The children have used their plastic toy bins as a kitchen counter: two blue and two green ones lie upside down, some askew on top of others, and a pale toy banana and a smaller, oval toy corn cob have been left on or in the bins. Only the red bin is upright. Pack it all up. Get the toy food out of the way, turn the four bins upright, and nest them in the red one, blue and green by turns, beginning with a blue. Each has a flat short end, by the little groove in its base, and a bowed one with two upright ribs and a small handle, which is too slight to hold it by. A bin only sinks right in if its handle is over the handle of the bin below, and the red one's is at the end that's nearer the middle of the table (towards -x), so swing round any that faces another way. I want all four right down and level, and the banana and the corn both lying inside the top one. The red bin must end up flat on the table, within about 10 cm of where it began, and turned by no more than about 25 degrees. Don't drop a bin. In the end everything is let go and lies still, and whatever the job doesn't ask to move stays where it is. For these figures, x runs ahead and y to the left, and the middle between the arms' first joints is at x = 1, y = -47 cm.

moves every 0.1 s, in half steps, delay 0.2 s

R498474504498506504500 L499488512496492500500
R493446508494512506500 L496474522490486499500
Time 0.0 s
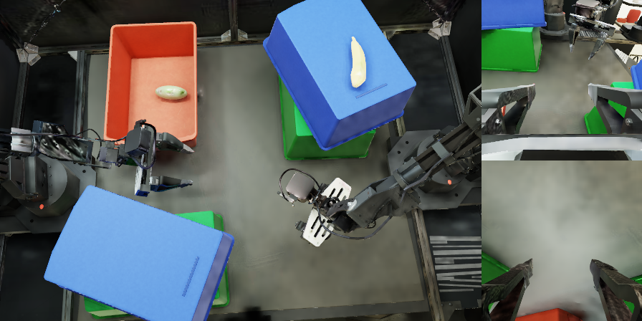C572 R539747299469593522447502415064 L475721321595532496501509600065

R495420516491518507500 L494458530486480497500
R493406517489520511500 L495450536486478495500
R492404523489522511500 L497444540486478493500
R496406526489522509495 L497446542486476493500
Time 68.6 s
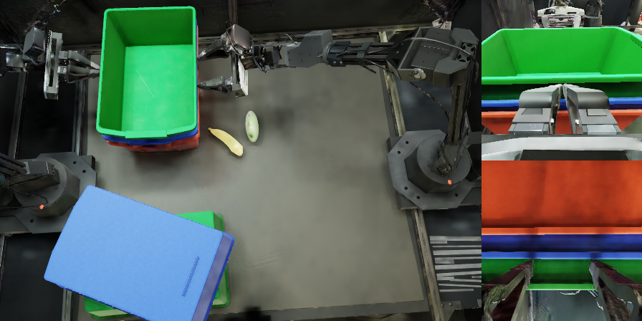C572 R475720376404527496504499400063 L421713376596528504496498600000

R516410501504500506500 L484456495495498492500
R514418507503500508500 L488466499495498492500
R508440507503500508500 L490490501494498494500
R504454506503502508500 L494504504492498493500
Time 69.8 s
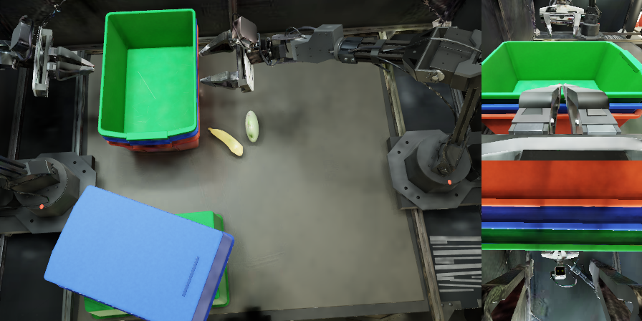C572 R478711375403526495505500400063 L418707375597525504496500600000

R498492502
hold
hold
hold
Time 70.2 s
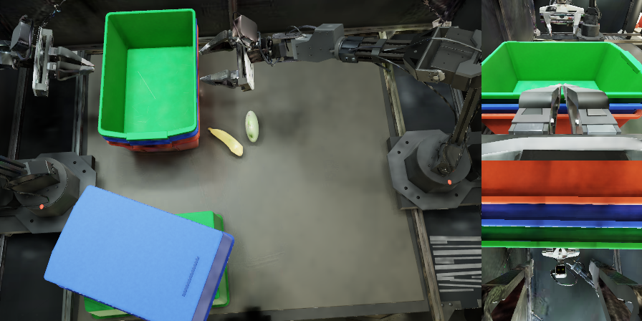C572 R478710376403525496504500400063 L418707375597525504496501600000

hold
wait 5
R499496492500496502500 L501486492496502506500
R497488484500492502500 L503474486491504513500
R494480471502486504500 L506452474486508523500
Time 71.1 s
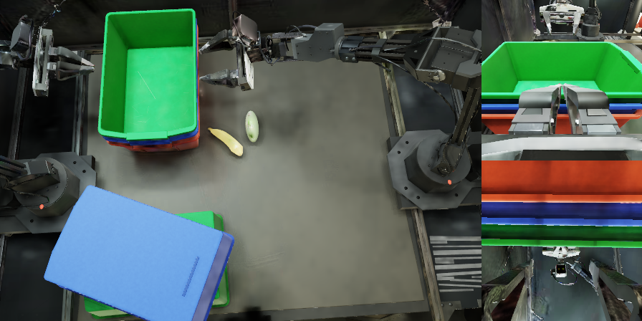C572 R478709376403525495505501400063 L418707375597526504496502600000

R491476463502482504500 L511440467482510531500
R491474455504478504500 L515434457483510537500
R494474451504478502500 L516434453483506539500
R495484462504484502500 L510454469490504527500
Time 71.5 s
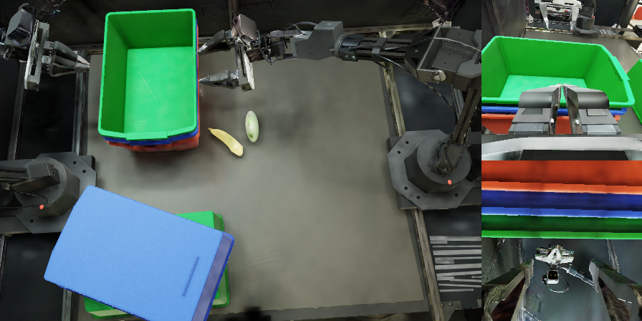C572 R477706372403523489512501401063 L419699371592538498498512599000

R493486457502484502500 L513456467492504527500
R494488449502482500500 L513452459489500533500
R495490460502486500500 L513460465494502528500
R495490454502486500500 L515458461496500528500
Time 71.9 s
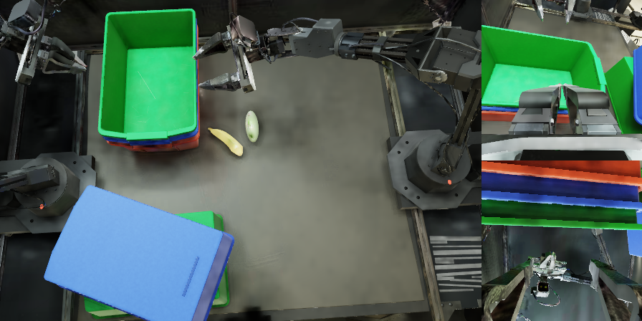C572 R477703366405522479522503402063 L421690363582557491495522597000

R496490450502484500500 L513454455493496534500
R495492456502486500500 L515458461496500528500
R494494449502484500500 L515458457498498526500
R494494447502484500500 L516454453496494530500
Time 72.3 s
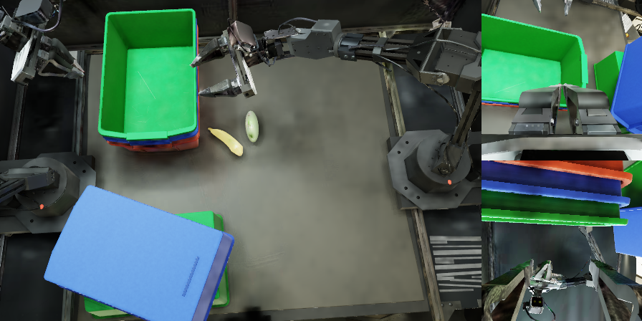C572 R477701361406523474528504404063 L423683356572569489491525596000

R496496448500484500500 L516456451498496528500
R494498445500484500500 L518454447500496526500
R494500443500484498500 L516452447500490526500
R495500439500482498500 L517450439502490526500
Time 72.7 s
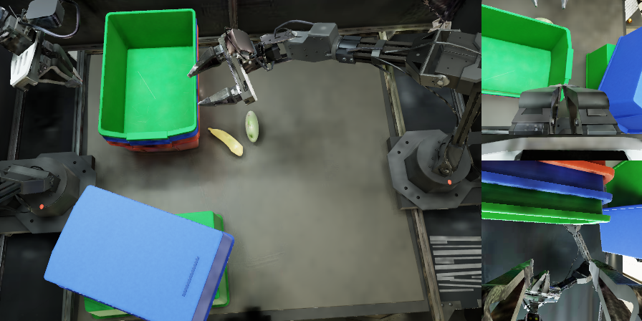C572 R476700355409523467535505407063 L426676347559580488484527595000

R495504456500486498500 L513468463503494516500
R495504454500484498500 L513470461503492514500
R492508447500482498500 L513466455501484516500
R491512437498480498500 L519460435501486518500
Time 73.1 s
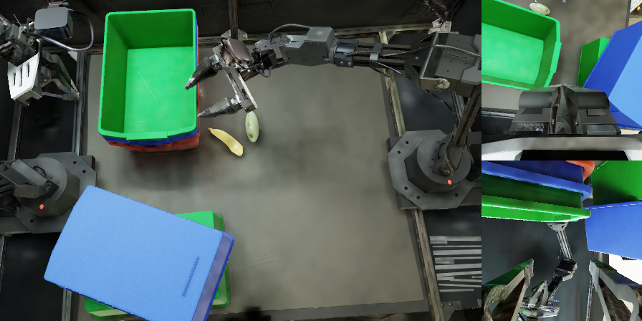C572 R476699348412524459543505410063 L428670338548587490474525593000

R492518447498484496500 L515470455503494512500
R490520449498482496500 L517480455503490512500
R486520447498478496500 L520482449501482516500
R485522439498476494500 L525480430501484516500
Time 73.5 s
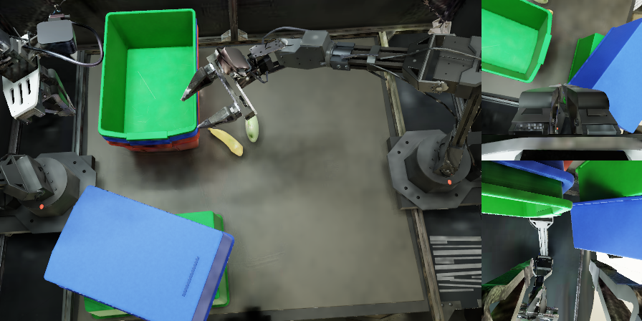C572 R475698340416523451552506415063 L429664327539592493462522590000

R488520451498482494500 L520486451501490510500
R488518451500482496500 L520490451505488510500
R484520449500478496500 L520490445507480511500
R482516443498476496500 L522492423509484513500
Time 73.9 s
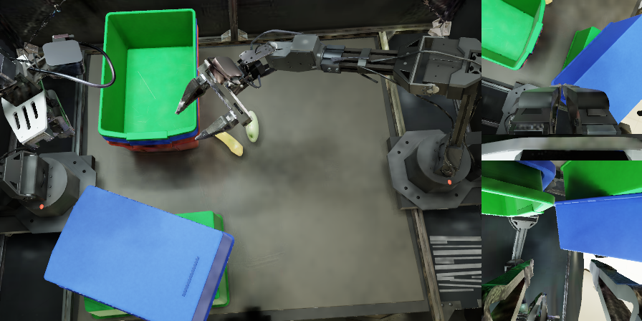C572 R474698333422524443560506420063 L431662317532595495454520587000

R486516453498482496500 L518494445508490507500
R488516453500482496500 L514498447510488505500
R484514453500480496500 L514496441512482501500
R482516446500478496500 L514498423514482503500
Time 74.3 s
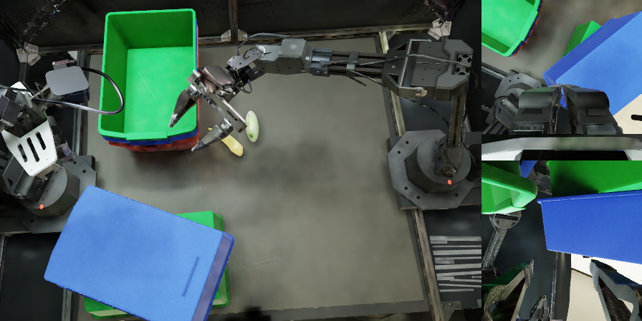C572 R471698326429525434569506428063 L433661305524597501443513581000

R485518457500484496500 L512498443512488501500
R487518457500484496500 L510502443512488499500
R485518457498484496500 L511502437514484495500
R484516451498482496500 L508506420516484495500
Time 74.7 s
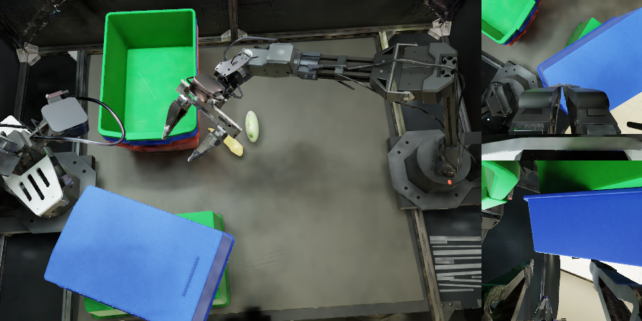C572 R469698320436526428576506435063 L434661294521597510436506576000

R487518459500486496500 L506504442512488495500
R489518459500486498500 L506508444511488493500
R489516459498486498500 L507512438513484491500
R487518457498484498500 L506518422515484491500
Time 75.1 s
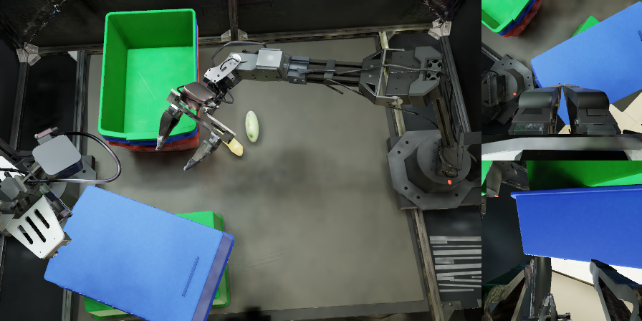C572 R467698315442527423581506441063 L434663283521596519430501571000

R491518463498488496500 L502512444511488493500
R493520463498488496500 L504516448511488491500
R490522467498488496500 L506524442511484489500
R489522461498486496500 L503530428513486487500
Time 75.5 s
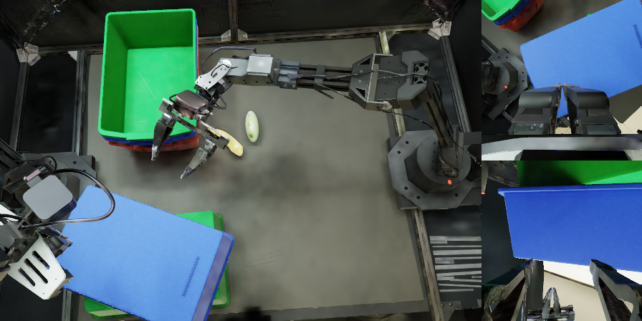C572 R466698311447527420584506446063 L434666272521594527425498566000

R492518467498490498500 L502520448509492491500
R494520467498490498500 L504526452511490491500
R494524469498490496500 L508534448511486489500
R495526465498488496500 L507544438511486487500
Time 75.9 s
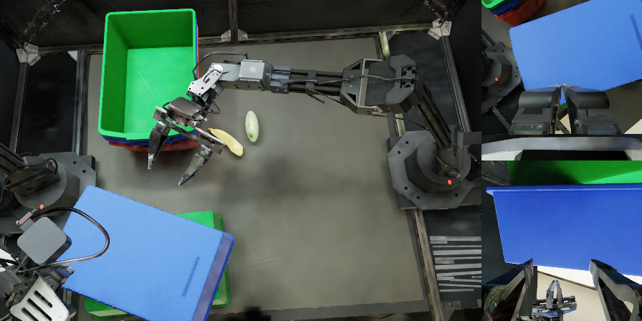C572 R464700308452527417587505451063 L434671262522591535420496560000

R494522471498492496500 L505528456507490488500
R496524474498492496500 L507532458507490488500
R496524474496490496500 L511542457509488489500
R496528472496490496500 L512552449511486489500
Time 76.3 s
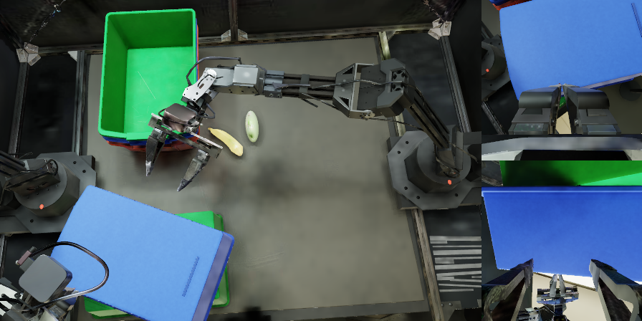C572 R463702305456528415589504455063 L434679253522587544415495552000

R498520472498492498500 L507536462507492490500
R498522474498490496500 L508540471509490489500
R498526472496488496500 L510548473511486485500
R498528472496488496500 L512562469513482485500
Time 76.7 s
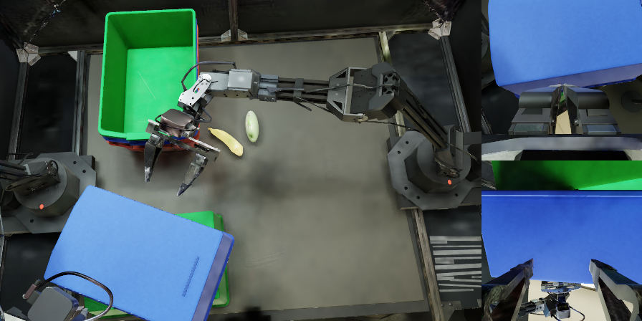C572 R463704303459527413591503459063 L435688246521584551412494546000

R500526476496490496500 L508542479509488489500
R500520474496492496500 L509538485509492491500
R498522476498494496500 L511536487507494490500
R498520476498494496500 L509538485505494490500
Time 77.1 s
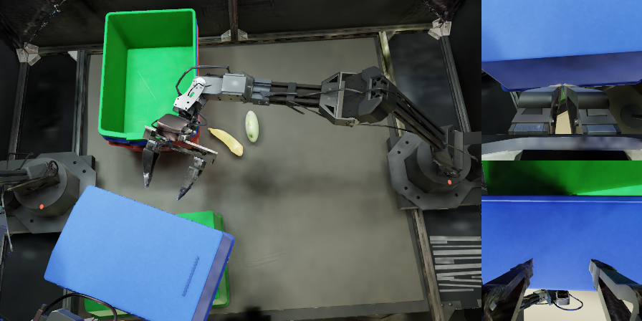C572 R462706301464527411593502463063 L437699242520578559407495537000

R500516476498494498500 L509530489505496490500
R498516476 L510520503503498492500
R500514478 L509516513
R498516476 L511510517
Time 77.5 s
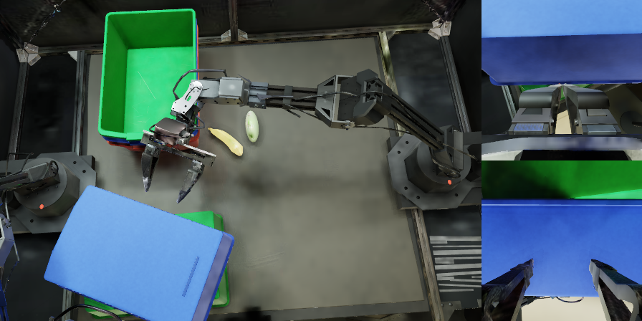C572 R462708300466527410594501465063 L438705240520576562406496534000

R500512476 L511502517
R498512480 L511496517498498494500
R498514478 L513492517496498494500
R498512480 L513490517496498494500
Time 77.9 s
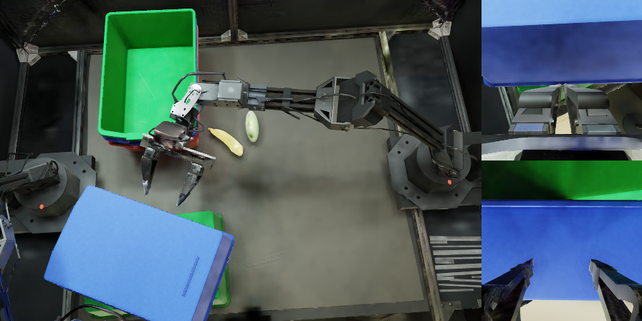C572 R462708298467527410594501466063 L439710241520575563406495535000

R500512478 L513490517496498494500
R499512482 L511490517496498494500
R499512484 L509486513496498494500
R499512484 L507484511496498494500
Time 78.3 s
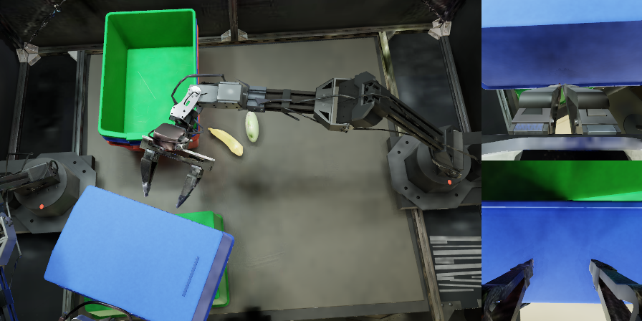C572 R462709297467527410594501466063 L440712242520575563406495535000

R499510484 L505482508496498494500
R499506486 L505482508496498494500
R501504488 L505482508496500494500
L505482508496500494500
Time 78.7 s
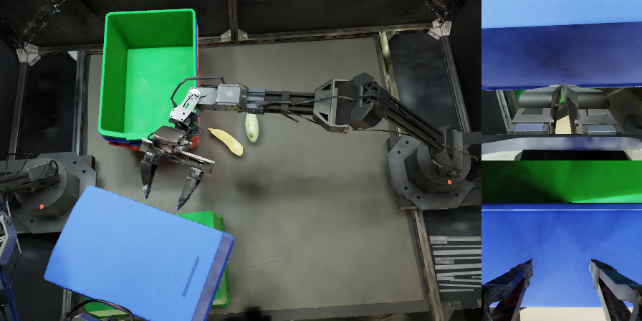C572 R462710296468527409594500466063 L440712243520575563406495535000

L505486508498498494500
L506492504
L502496502
hold
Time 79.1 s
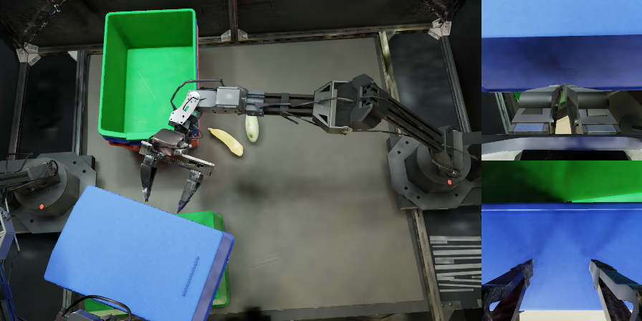C572 R462710295468527409594500466063 L441710243521575562406498534000

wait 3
R496502494 L503500510
R493500483 L507500519
R496500480 L509500519
R498498478500498500500 L509500513
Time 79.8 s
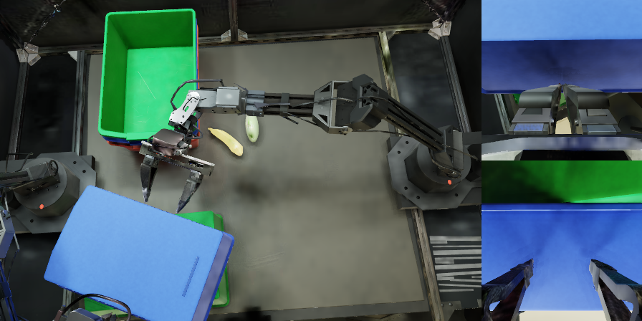C572 R461710295467527409594500466063 L441709244522575562406499534000

R500494478 L505500508
R500496476 L503500508
R502496470500494500500 L505500510
R505494462500494500500 L507500515504498500500
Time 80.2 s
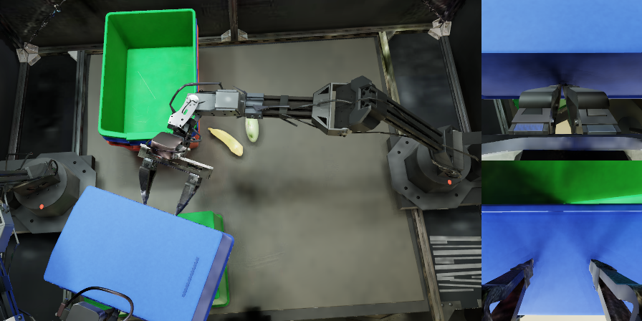C572 R461711294467527409594500466063 L442709246522576562406499534000

R508494448498492500500 L511500517504496500500
R513496435498488500500 L516498521506494500500
R516494423498486500500 L518500525506492500500
R519494411498486500500 L520498530508492499500
